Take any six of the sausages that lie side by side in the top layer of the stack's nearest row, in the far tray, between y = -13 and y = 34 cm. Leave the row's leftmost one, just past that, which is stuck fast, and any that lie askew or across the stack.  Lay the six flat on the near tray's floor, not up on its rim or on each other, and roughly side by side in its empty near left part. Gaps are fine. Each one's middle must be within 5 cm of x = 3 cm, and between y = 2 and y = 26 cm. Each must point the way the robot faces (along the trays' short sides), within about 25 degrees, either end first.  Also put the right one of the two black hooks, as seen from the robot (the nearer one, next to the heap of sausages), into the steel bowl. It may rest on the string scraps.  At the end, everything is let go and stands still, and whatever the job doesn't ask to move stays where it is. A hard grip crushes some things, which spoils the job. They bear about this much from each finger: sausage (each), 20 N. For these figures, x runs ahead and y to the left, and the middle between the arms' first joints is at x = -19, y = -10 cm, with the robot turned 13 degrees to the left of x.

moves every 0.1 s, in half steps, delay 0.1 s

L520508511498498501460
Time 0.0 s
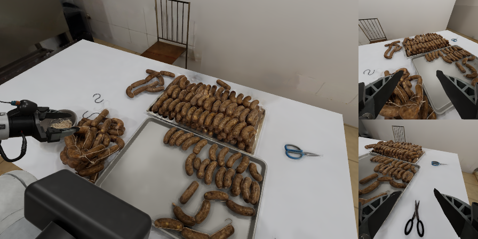C549 R589652262506557582600498494082e514637182 L409620349561557555566500425083e374625247

L539516520497494503460
L573524534495494504464
L592530543493492505483e455458528
L610532549492492508493e412400540
L618552547485488511500e407386579
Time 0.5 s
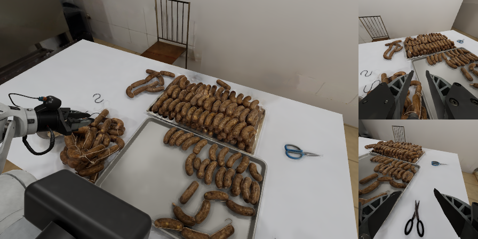C549 R589652262506557582600498494082e514637182 L422623357556559558572500430034e372624253

L638568552479486513500e424400632
L652578557478484514500e453424681
L663586561477482517500e473410722
L665588565476480521500e491338765
L656594570474476526500e542398767
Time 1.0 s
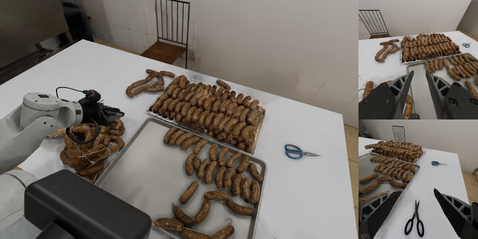C549 R589652262506557582600498494082e514637182 L448629369554561558576495435033e363612273

L624600576476470534500e608498728
L621586590479468533500e658554698
L645572595483472531500e694568685
L669558591486480528500e715556672
L685540582491488524500e720532648
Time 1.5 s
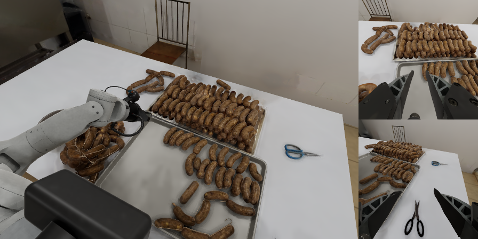C549 R589652262506557582600498494082e514637182 L469647382537575554586493450033e378614305

L662514564496494517500e680502610
L615494540499498507500
L543492523
L513498505
hold
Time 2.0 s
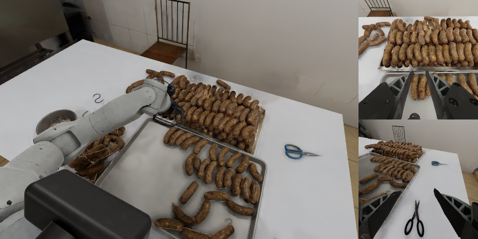C549 R589652262506557582600498494082e514637182 L494652393526581553589500455033e409618324

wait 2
L518510506
L537520510
L565530514500504500500
L578536521e561482522
L587542521499504498500e570476522
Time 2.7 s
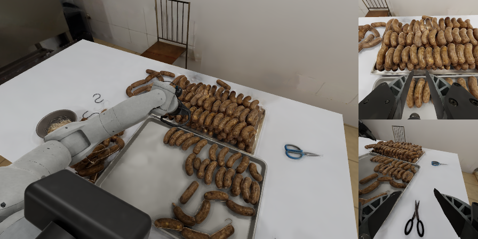C549 R589652262506557582600498494082e514637182 L503657395527581552589500454033e417618325

L586538529
L585536525500504500500
L585536520
L567526519500502500500
L551520513
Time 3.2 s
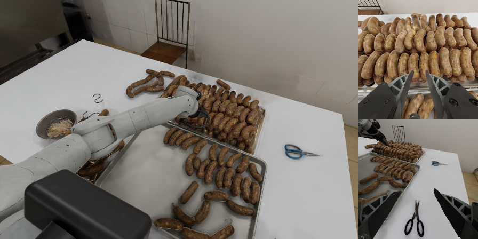C549 R589652262506557582600498494082e514637182 L524668402529581551587499452033e435613328

L525508509
L510502502
L501498502
hold
hold
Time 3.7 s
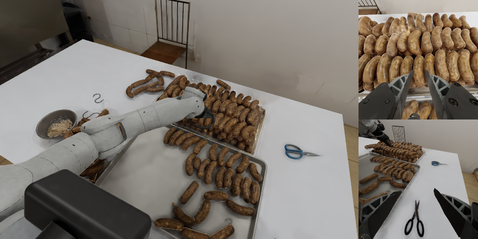C549 R589652262506557582600498494082e514637182 L529670403529581551587500451033e443611327

L503514507500498500500
L507528517499494503500
L507534517497494503500
L510530513
L504528509
L502528504
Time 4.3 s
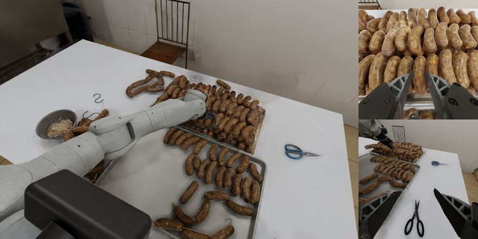C549 R589652262506557582600498494082e514637182 L530676406527582551589500454033e450609326

L501522502
L500518500
L500508500500498500495
L498504501500498500495
L497502499500500500490
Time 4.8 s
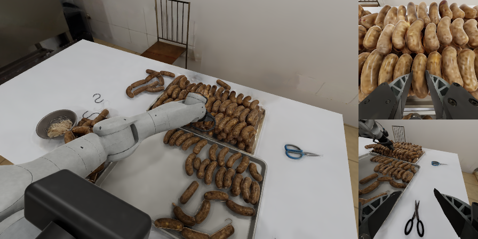C549 R589652262506557582600498494082e514637182 L531680407526582551589500454031e452609325

L499502498500500500495
L500502500500500500490
L500502500500500500495
L500502500500500500495
L500502500500500500495
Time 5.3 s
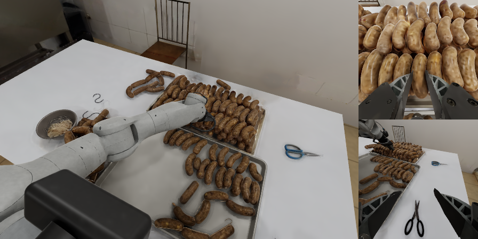C549 R589652262506557582600498494082e514637182 L530680407526582551589500454030e452610325

L500502500500500500505
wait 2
L498478496
L498456494
L490440481
L481438465
L462466427
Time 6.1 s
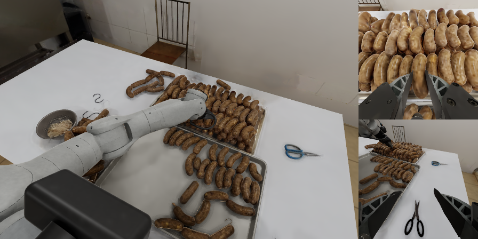C549 R589652262506557582600498494082e514637182 L529672404525582552589501455030e445612326

L446490399499502498500
L436510380
L432508377499504498500
L433510374
L432514377498504501500e415544449
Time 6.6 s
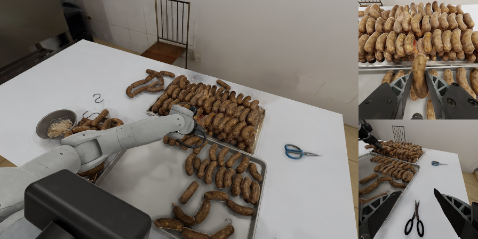C549 R589652262506557582600498494082e514637182 L515669377527581551588500453030e422624321

L434518376e422540444
L434522376497504499500
L434526376
L431530375
L433534374499504503500
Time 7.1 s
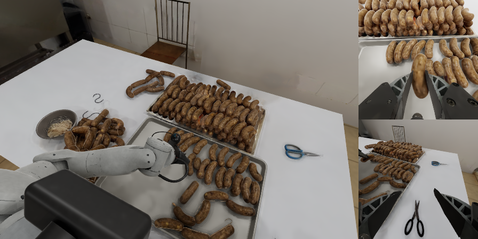C549 R589652262506557582600498494082e514637182 L498674346528582551588499452030e402631308

L433534374e428508428
L440534389498504501500e437506429
L448538398
L462542431
L476546454
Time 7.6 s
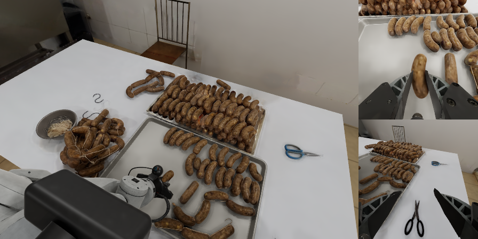C549 R589652262506557582600498494082e514637182 L485682320529581550587500450030e387632294

L483546477e484504468
L488544483e490506465
L492528491499500503514
L497512497500500500510
L502500504500500500505
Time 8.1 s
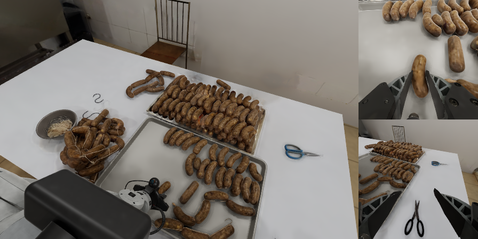C549 R589652262506557582600498494082e514637182 L482691314529582549586500449037e384633288

hold
hold
L500498504
L500498504
hold
hold
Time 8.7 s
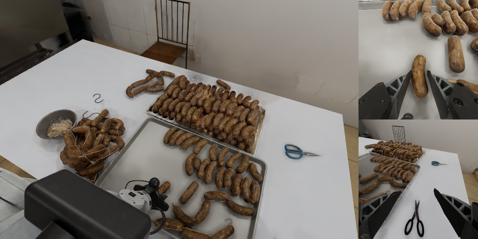C549 R589652262506557582600498494082e514637182 L482691314529582549586500449040e384633288

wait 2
L502474506
L507448512
L525436544504500498500
L539438570507500501500e546530502
L552446602510498504500e574542505
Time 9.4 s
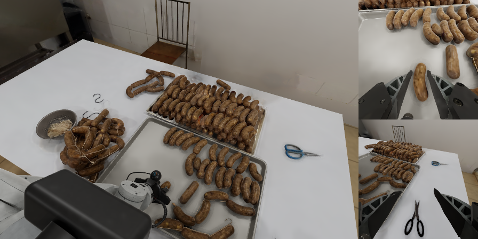C549 R589652262506557582600498494082e514637182 L484682320527582550586503448040e388634291

L560462616509494505500
L565464627511494506495
L566462629514496507495
L566466629512498508495
L564470629512498508500
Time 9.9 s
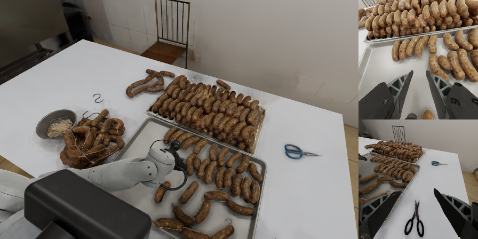C549 R589652262506557582600498494082e514637182 L498674350520579558586514451035e409639299

L564474629512496508500
L564478629512496508500
L565484627512498508500
L563486627513498510500
L558488621511498511500
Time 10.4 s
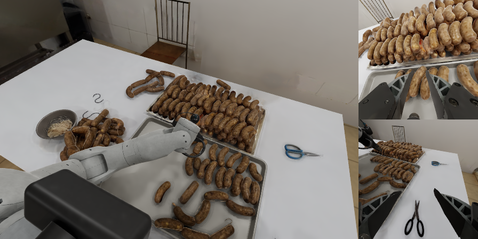C549 R589652262506557582600498494082e514637182 L513671382512575565586525455034e431631314

L556486615510498509500
L545488590509498507500
L533486566509498505500
L519492533
L507494510
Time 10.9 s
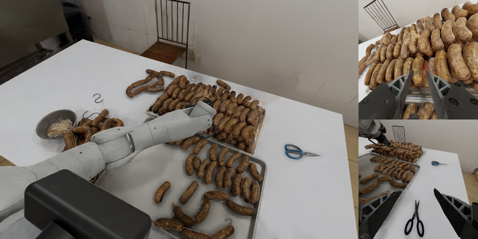C549 R589652262506557582600498494082e514637182 L524669405507571570585533458034e449617321

hold
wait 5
L498516512495506504500
L497530523490510507500
L489530531491508508500
L490526528493504505500
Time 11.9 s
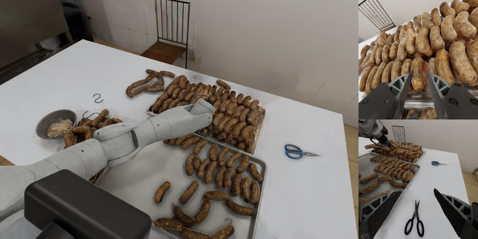C549 R589652262506557582600498494082e514637182 L524674408508574567582534453034e452614322

L493524518
L492522512
L495520504
L495516504
L498508501500500500495
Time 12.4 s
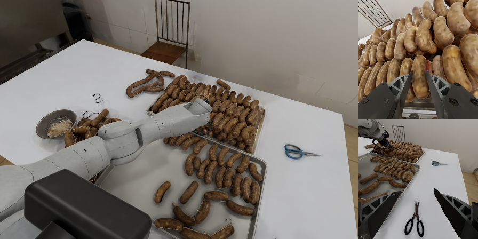C549 R589652262506557582600498494082e514637182 L523680412508576565581534451034e456611322

L498502501500500500495
L498500501500500500490
L498500501500500500495
L498500501500500500490
L498500501500500500495
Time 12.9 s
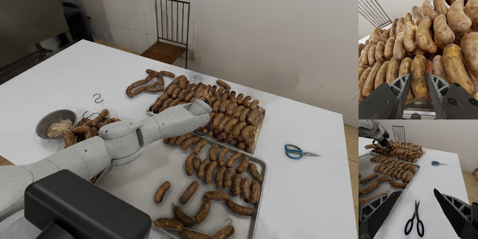C549 R589652262506557582600498494082e514637182 L523680412508575565581534451032e457611322

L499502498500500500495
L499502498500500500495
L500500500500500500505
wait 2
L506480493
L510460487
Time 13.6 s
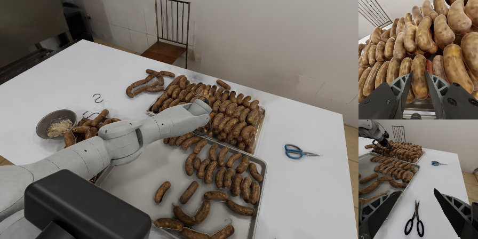C549 R589652262506557582600498494082e514637182 L522680412507575565580534451031e455611322

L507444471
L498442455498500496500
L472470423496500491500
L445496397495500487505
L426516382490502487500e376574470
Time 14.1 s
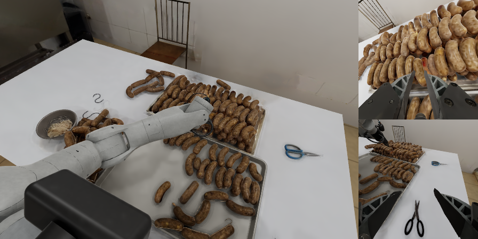C549 R589652262506557582600498494082e514637182 L520668399510576565582531451026e444618322

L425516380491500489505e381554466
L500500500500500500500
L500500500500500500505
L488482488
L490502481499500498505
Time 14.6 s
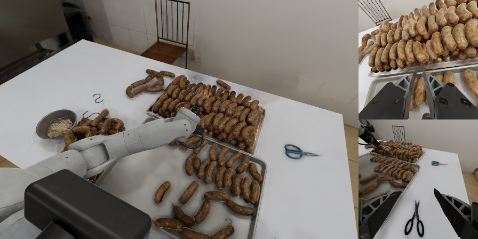C549 R589652262506557582600498494082e514637182 L512669385513577562583525451019e429627319

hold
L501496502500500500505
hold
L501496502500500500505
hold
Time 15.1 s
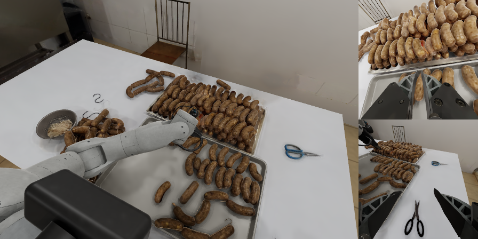C549 R589652262506557582600498494082e514637182 L511670384513578562583525451012e427628318

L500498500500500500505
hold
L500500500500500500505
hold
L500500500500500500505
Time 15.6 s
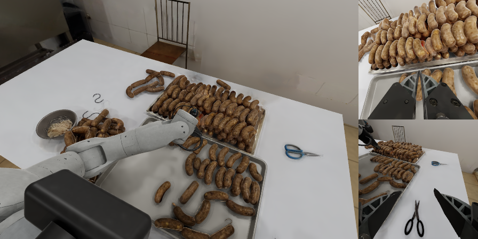C549 R589652262506557582600498494082e514637182 L510669384513577562583525451005e427628318

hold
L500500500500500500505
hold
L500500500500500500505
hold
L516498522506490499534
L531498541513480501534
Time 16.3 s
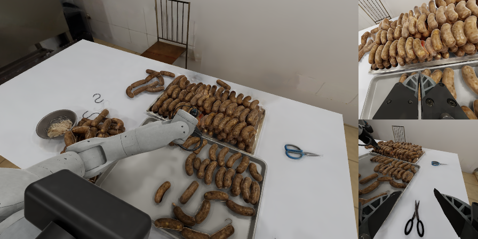C549 R589652262506557582600498494082e514637182 L511669385512577563584525452005e429627318

L546498552519476503522
L554498560521472504505
L551496554519474503500
L546492546515480504500
L526494526510490502500
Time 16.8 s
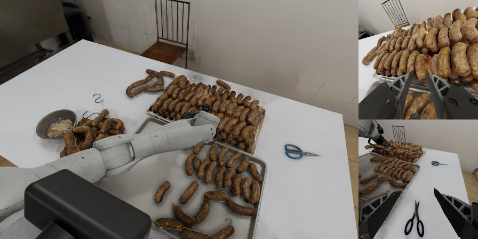C549 R589652262506557582600498494082e514637182 L521669399495566575592532477033e450622317

L511494506
hold
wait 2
L496518515
L493534529
L488538529502500504500
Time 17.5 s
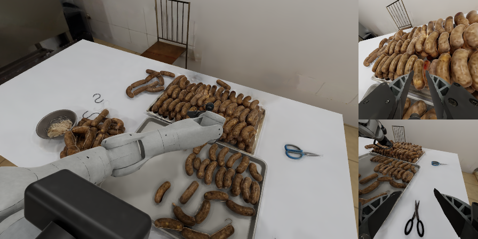C549 R589652262506557582600498494082e514637182 L523671403493564577592533481033e458617316

L491536525
L494532516
L491524508
L493518503
L494516502
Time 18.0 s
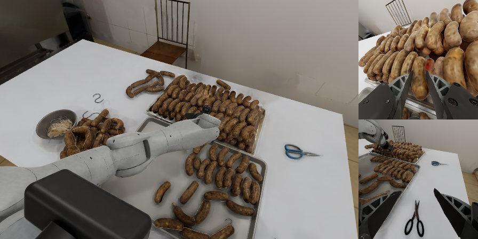C549 R589652262506557582600498494082e514637182 L521679407492563577592534481033e462615315

L496510500500500500495
L497506499500500500495
L497506499500500500490
L497504499498500501495
L497504499498500501490
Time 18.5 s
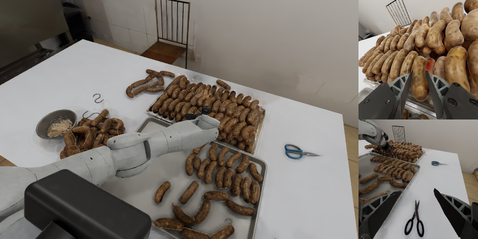C549 R589652262506557582600498494082e514637182 L521680408492563578592535481032e462615315

L497504499498500501495
L497504499500500500495
L497504499500500500495
L499504498500500500505
hold
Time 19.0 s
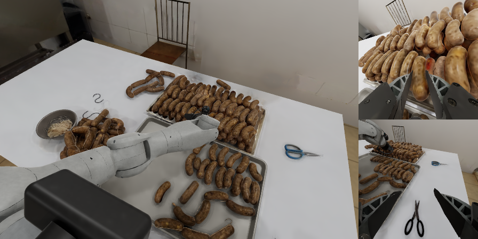C549 R589652262506557582600498494082e514637182 L521680408493563578592534481031e461616315

hold
L505482496
L511462491
L512444477499502498500
L508434464498504494500
L476460434496508491500
L448486409495510487500
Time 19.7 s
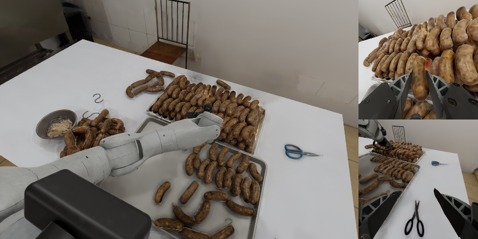C549 R589652262506557582600498494082e514637182 L521671400494565576592534478031e453620316

L430506393491510489500e377592450
L426506388491510489500e389584432
L426510384489510485500
L425514384490512487500
L424514389491512489500
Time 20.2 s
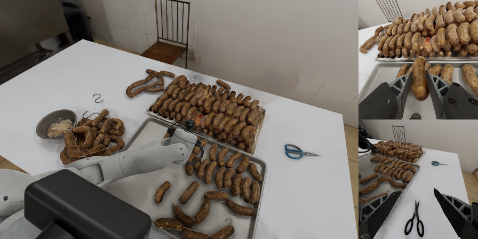C549 R589652262506557582600498494082e514637182 L505672372509571570592522466031e424638305

L426516388492510491500e393522422
L427518390492510491500e394512415
L426526384488510488500
L424526387489510489500
L425526391490510491500
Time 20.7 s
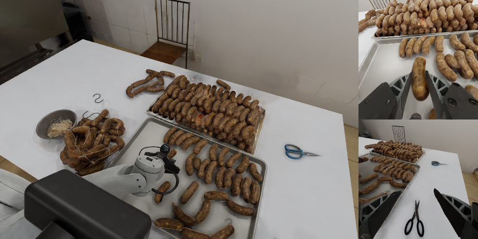C549 R589652262506557582600498494082e514637182 L487677343524575562589508456031e395639288

L435528404492510492500e400448438
L445528417493510494500e418448446
L460536443495504498500
L473542468
L488540481
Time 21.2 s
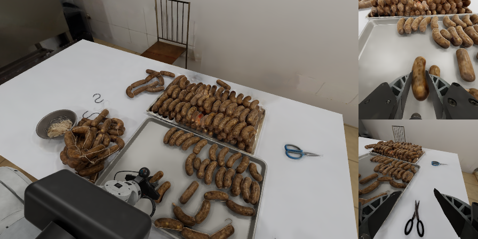C549 R589652262506557582600498494082e514637182 L474685323532577555586500449031e375628277

L491538489
L497520497502500499514
L501506502502500499508
L502498504
L502496506
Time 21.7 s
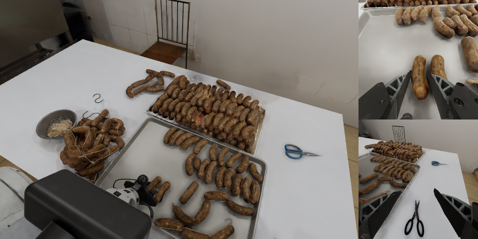C549 R589652262506557582600498494082e514637182 L472692320532577555586501449040e373627276

L504494505
L504494505
L502494506
L502496504
L502496504
L501498502
hold
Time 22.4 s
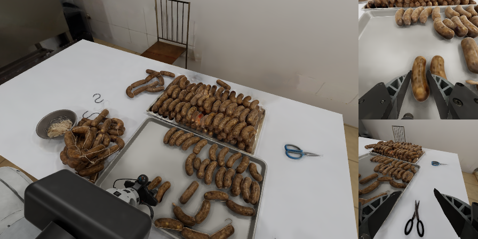C549 R589652262506557582600498494082e514637182 L472692321532577556586501449040e374628276

hold
L505474507
L507448512
L523436543503498501500
L533440568504496505500
L554446601507494506500
L564456619508494508500e614572528
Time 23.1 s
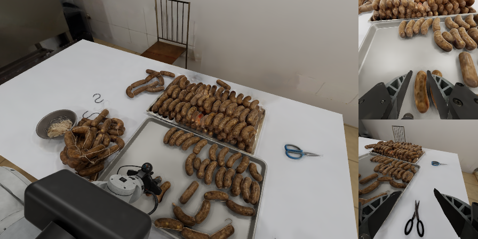C549 R589652262506557582600498494082e514637182 L476681330528578556586505450040e381632279

L568460630508492508495e626560540
L569464625505492507495
L568466628508492508495
L566468630508492509500
L568474628507494510500
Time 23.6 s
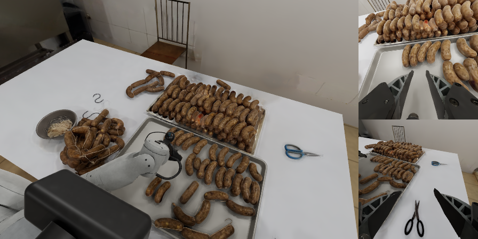C549 R589652262506557582600498494082e514637182 L492674360516577562588517456034e409642292

L567478626507494510500e594458597
L567484626507494512500e589442597
L566484629507494512500
L563484621507494512500
L559484614507494512500
